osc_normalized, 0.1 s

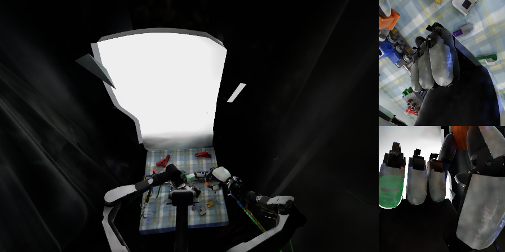R 411 -134 99, -20 93 -32, -95 -26 -16, 18, tips 53 100 64, 60 57 69, 27 85 -6, 44 78 -15, 57 75 -29. L 402 -87 120, 64 -63 -43, -40 21 -89, 90, tips 32 -132 74, 37 -16 84, 19 -77 4, 34 -75 -9, 48 -74 -22. Camera -47 -45 1183, 64 0 -77, -3 -100 -3

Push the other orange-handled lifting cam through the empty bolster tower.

[0.006, 0.010, 0.002, 0.075, 0.055, -0.060, 1.00, 0.000, 0.000, 0.000, 0.000, 0.000, 0.000, 0.000, 0.000, 0.000, 0.000, 0.000, 0.000, 0.000, 0.000, 0.000, 0.000, 0.003, 0.000, 0.000, 0.000, 0.000, -1.00, 0.000, 0.000, 0.000, 0.000, 0.000, 0.000, 0.000, 0.000, 0.000, 0.000, 0.000, 0.000, 0.000, 0.000, 0.000]
